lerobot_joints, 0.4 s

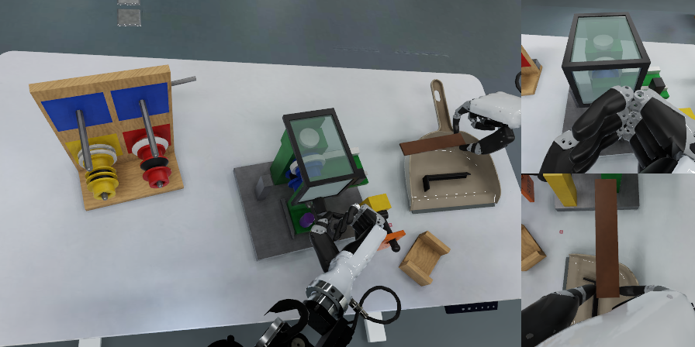R joints 73 -46 -14 57 -80 7 9, 485 -341 163, -5 38 -92, 99 16 2, 25, tips -33 99 196, -38 150 215, -44 110 161, -64 116 153, -85 122 146. L joints -21 0 -13 -94 -125 -34 2, 331 -47 169, 80 10 -59, 12 -99 0, 0, tips 41 119 192, 43 156 203, 46 120 151, 68 124 144, 89 128 137. Camera 146 195 762, 39 -19 -90, -7 -98 18
{"right_j1.pos": 72.9, "right_j2.pos": -46.4, "right_j3.pos": -13.9, "right_j4.pos": 56.7, "right_j5.pos": -79.7, "right_j6.pos": 7.3, "right_j7.pos": 9.5, "right_grip.pos": 26, "right_thumb_x.pos": -33.3, "right_thumb_y.pos": 99.5, "right_thumb_z.pos": 195.8, "right_index_x.pos": -37.9, "right_index_y.pos": 149.9, "right_index_z.pos": 214.8, "right_middle_x.pos": -43.6, "right_middle_y.pos": 110.2, "right_middle_z.pos": 160.7, "right_ring_x.pos": -64.3, "right_ring_y.pos": 115.7, "right_ring_z.pos": 152.8, "right_little_x.pos": -85.1, "right_little_y.pos": 121.5, "right_little_z.pos": 145.8, "left_j1.pos": -21.2, "left_j2.pos": -0.4, "left_j3.pos": -13.0, "left_j4.pos": -94.4, "left_j5.pos": -125.2, "left_j6.pos": -33.8, "left_j7.pos": 2.2, "left_grip.pos": 0, "left_thumb_x.pos": 40.8, "left_thumb_y.pos": 119.0, "left_thumb_z.pos": 191.9, "left_index_x.pos": 42.7, "left_index_y.pos": 155.9, "left_index_z.pos": 202.9, "left_middle_x.pos": 46.2, "left_middle_y.pos": 119.6, "left_middle_z.pos": 151.4, "left_ring_x.pos": 67.6, "left_ring_y.pos": 124.2, "left_ring_z.pos": 144.1, "left_little_x.pos": 88.6, "left_little_y.pos": 127.9, "left_little_z.pos": 136.8}

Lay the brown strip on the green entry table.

{"right_j1.pos": 72.4, "right_j2.pos": -41.9, "right_j3.pos": -12.9, "right_j4.pos": 65.2, "right_j5.pos": -77.9, "right_j6.pos": 5.6, "right_j7.pos": -2.9, "right_grip.pos": 11, "right_thumb_x.pos": -33.4, "right_thumb_y.pos": 99.0, "right_thumb_z.pos": 196.1, "right_index_x.pos": -37.9, "right_index_y.pos": 150.5, "right_index_z.pos": 214.9, "right_middle_x.pos": -43.6, "right_middle_y.pos": 110.2, "right_middle_z.pos": 160.7, "right_ring_x.pos": -64.3, "right_ring_y.pos": 115.7, "right_ring_z.pos": 152.8, "right_little_x.pos": -85.1, "right_little_y.pos": 121.5, "right_little_z.pos": 145.8, "left_j1.pos": -21.2, "left_j2.pos": -0.4, "left_j3.pos": -13.0, "left_j4.pos": -94.4, "left_j5.pos": -125.2, "left_j6.pos": -33.8, "left_j7.pos": 2.2, "left_grip.pos": 0, "left_thumb_x.pos": 40.6, "left_thumb_y.pos": 118.9, "left_thumb_z.pos": 191.9, "left_index_x.pos": 42.7, "left_index_y.pos": 155.7, "left_index_z.pos": 202.9, "left_middle_x.pos": 46.2, "left_middle_y.pos": 119.6, "left_middle_z.pos": 151.4, "left_ring_x.pos": 67.6, "left_ring_y.pos": 124.2, "left_ring_z.pos": 144.1, "left_little_x.pos": 88.5, "left_little_y.pos": 127.8, "left_little_z.pos": 136.7}
